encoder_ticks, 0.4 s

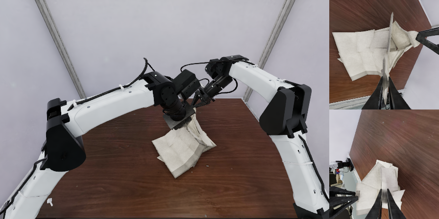R joints 20 139 142 -83 -41 -12, 428 -126 179, -10 66 -75, 56 -58 -59, 10. L joints -58 136 139 -64 -4 -82, 310 -74 182, 32 -38 -87, 34 -81 48, 11. Camera -79 6 575, 77 0 -63, 0 -100 0
2278,3628,3667,1104,1580,1907,10,1388,3590,3633,1317,2005,1114,11

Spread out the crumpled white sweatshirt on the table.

2280,3631,3671,1095,1592,1913,0,1390,3612,3634,1297,2003,1100,0
